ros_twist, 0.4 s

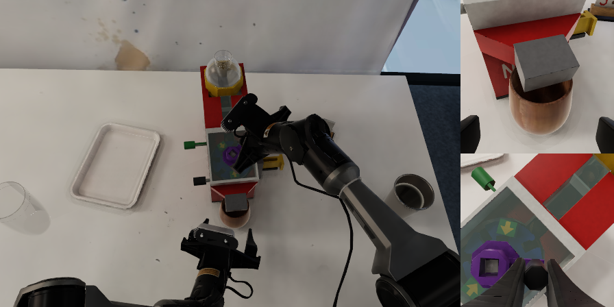R 402 -53 217, 48 36 -80, 77 -62 18, 16. L 241 -17 92, 85 -19 -50, -22 -98 0, 92. Camera -5 -18 854, 50 0 -86, 2 -100 1

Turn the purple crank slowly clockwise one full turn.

right_twist: {linear: {x: -0.012, y: -0.013, z: -0.006}, angular: {x: -0.01, y: 0.01, z: 0.00}}
right_gripper: {position: 0.011}
left_twist: {linear: {x: 0.000, y: 0.000, z: 0.000}, angular: {x: 0.00, y: 0.00, z: 0.00}}
left_gripper: {position: 0.092}
